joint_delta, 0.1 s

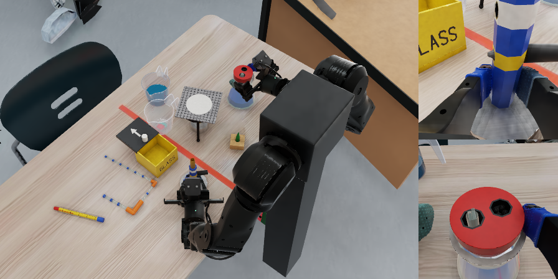R joints -7 27 -3 79 29 4 3, 342 -288 126, 94 -4 -34, -4 -100 -1, 81. L joints -12 -23 49 34 -9 -19 -56, 255 57 35, 63 -75 -20, -77 -64 0, 22. Camera -186 544 1206, 35 -44 -83, -78 -63 1

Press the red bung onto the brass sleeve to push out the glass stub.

R512559498442509619543501 L505499504496502499516478
